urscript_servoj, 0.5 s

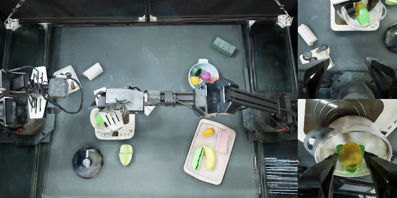R joints -3 51 -54 5 78 153, -7 160 80, -9 23 -97, -90 -44 -2, 43. L joints 10 -48 43 -2 74 10, 33 286 209, 1 -35 -94, -100 -1 -1, 61. Camera -155 -1 994, 23 0 -97, -1 -100 0
servoj([-0.0446, 0.8975, -0.9384, 0.0945, 1.3579, 2.6693]) # right
rq_move(76) # right
servoj([0.1799, -0.8445, 0.7479, -0.0421, 1.2901, 0.1678]) # left
rq_move(0) # left

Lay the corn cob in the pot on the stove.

servoj([-0.0423, 0.9022, -0.9082, 0.0999, 1.3330, 2.6690]) # right
rq_move(255) # right
